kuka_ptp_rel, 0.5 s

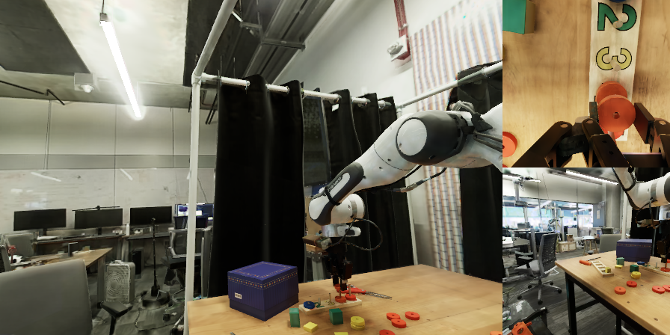R joints -16 31 6 -92 -5 122 89, 674 -131 66, -1 1 -100, 99 -14 -1, 36. Camera -44 499 369, 91 -40 14, -40 -92 -5

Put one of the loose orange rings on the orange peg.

PTP_REL {A1 0.08, A2 1.22, A3 -0.09, A4 0.16, A5 -0.14, A6 1.09, A7 0.08}
GRIP(0.2)
